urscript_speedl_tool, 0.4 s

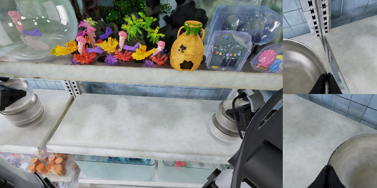R 327 393 330, -34 63 70, 89 -1 45, 3. L -425 360 378, 32 56 76, 91 2 -40, 6. Camera 555, 1 68 73, 100 -2 0

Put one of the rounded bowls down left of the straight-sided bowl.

speedl(in_tool([0.014, 0.005, -0.015, 0.00, 0.16, -0.10]), a=5) # right
rq_move(255) # right
speedl(in_tool([-0.001, 0.001, 0.001, 0.00, 0.00, 0.00]), a=5) # left
rq_move(255) # left
